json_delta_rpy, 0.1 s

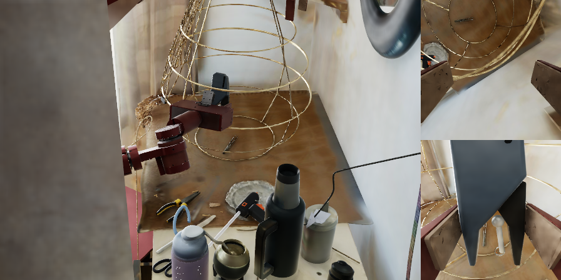R 298 120 210, -12 95 -29, 99 15 6, 52. L 378 385 404, -1 -2 -100, -3 100 -2, 74. Camera 1057 -1087 1084, -45 69 -57, 84 54 0

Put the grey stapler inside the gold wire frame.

{"right": {"position": {"x": -1.5, "y": 1.1, "z": -5.5}, "rotation": {"roll": -2.6, "pitch": 0.8, "yaw": 0.3}, "grip": 0.16}}
